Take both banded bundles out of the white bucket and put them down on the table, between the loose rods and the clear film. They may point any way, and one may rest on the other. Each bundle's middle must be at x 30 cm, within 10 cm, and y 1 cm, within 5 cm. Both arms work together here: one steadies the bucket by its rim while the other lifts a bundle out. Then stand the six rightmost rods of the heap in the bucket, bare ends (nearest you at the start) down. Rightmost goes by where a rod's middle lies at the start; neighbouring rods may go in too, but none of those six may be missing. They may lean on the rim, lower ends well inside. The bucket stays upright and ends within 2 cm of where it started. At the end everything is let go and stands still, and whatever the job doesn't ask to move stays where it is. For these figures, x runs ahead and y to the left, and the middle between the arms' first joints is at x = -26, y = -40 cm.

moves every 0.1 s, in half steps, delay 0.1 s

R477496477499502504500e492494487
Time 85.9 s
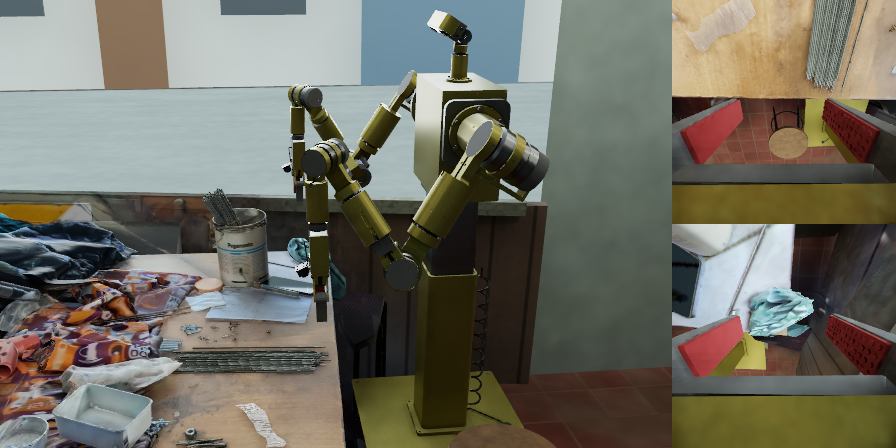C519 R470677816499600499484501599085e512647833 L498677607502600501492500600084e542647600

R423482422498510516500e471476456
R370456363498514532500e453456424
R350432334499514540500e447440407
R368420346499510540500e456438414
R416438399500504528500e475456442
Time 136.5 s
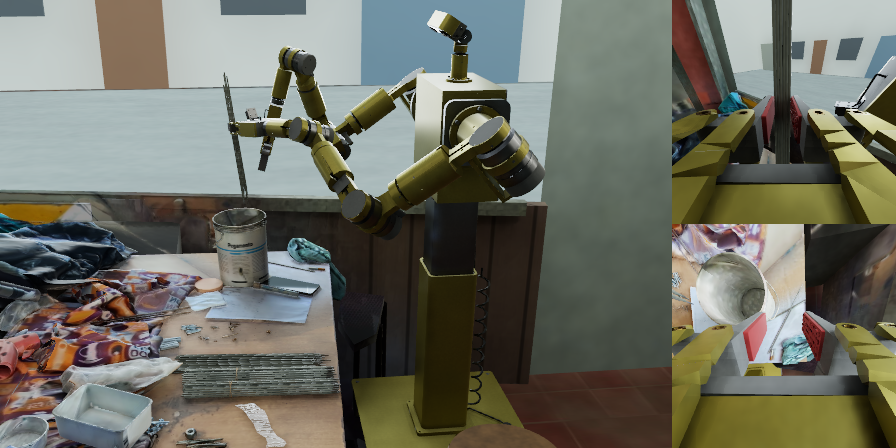C519 R444642791475597500496500600040e494620819 L428603762441515579580501560019e520624636

L476612501502500498500e526550505
L476660501e537566507
L488688500e547572512
L506696499e551572510
L523682497e549562510
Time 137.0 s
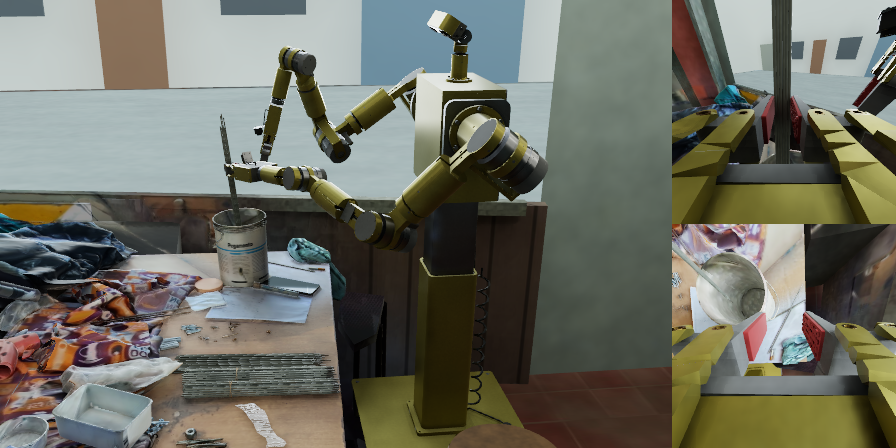C519 R444642791475597500496500600040e494620819 L423639762441514580580501559019e528637638

L531648498e541548507
L522590499e526528505
L510536499e510510501
L502506500
hold
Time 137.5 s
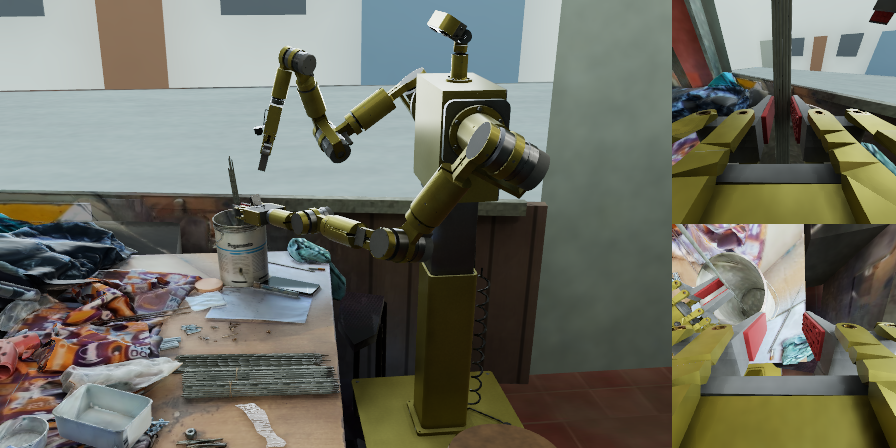C519 R444642791475597500496500600040e494620819 L428666762441515579580500560019e536646640

hold
hold
L500498500498500500524
L500500500498500500524
L500498500500500502518
L500500500500500500505
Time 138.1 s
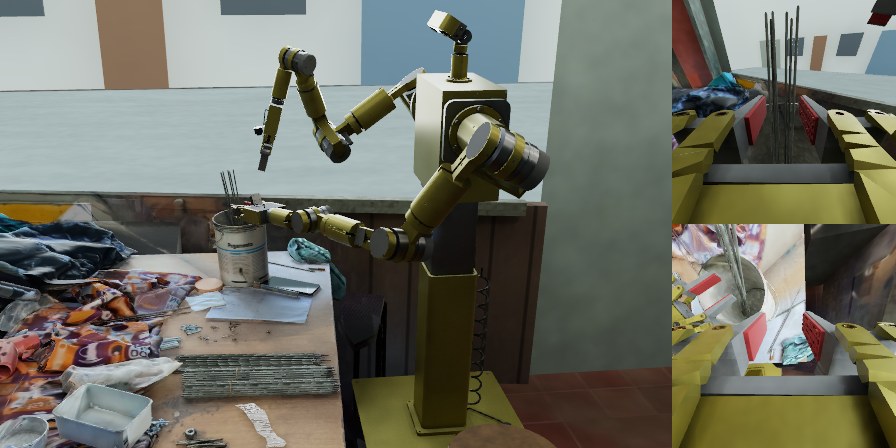C519 R444642791475597500496500600040e494620819 L428665762441515580580500559038e536646640

hold
hold
hold
L510486487
L519470476
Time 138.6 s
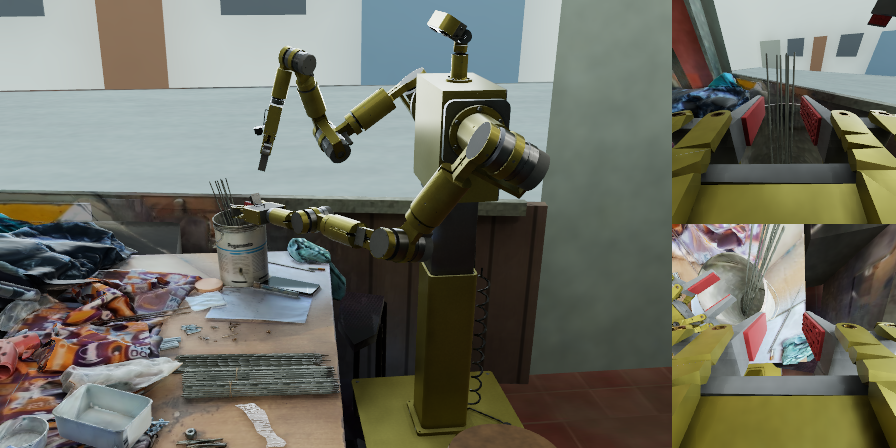C519 R444642791475597500496500600040e494620819 L429664762441515580581500559041e536647639

L529448461
L537438446
L535440450
L532448456
L520464468
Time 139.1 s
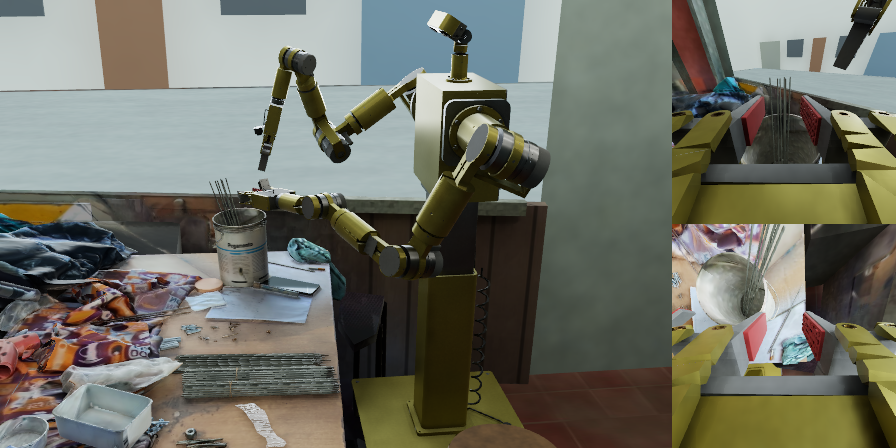C519 R444642791475597500496500600040e494620819 L437650751441515580581500559041e541653629

L512478481
L507492493
hold
hold
hold
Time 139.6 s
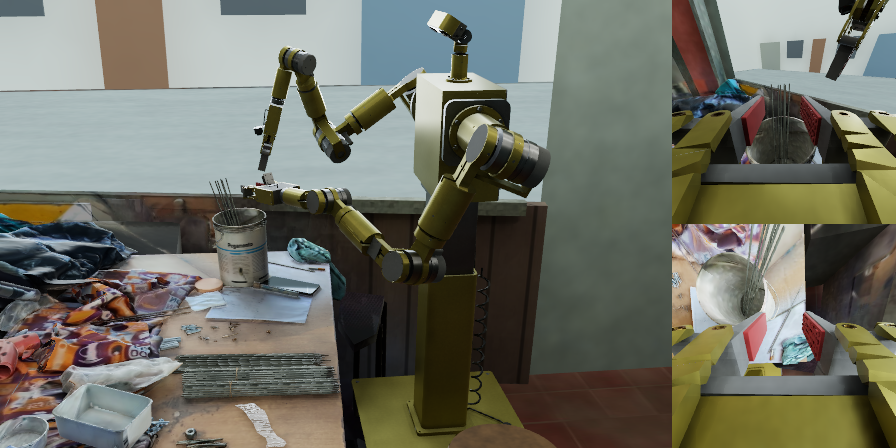C519 R444642791475597500496500600040e494620819 L439645748441514580581500559041e543655625

hold
hold
hold
hold
hold
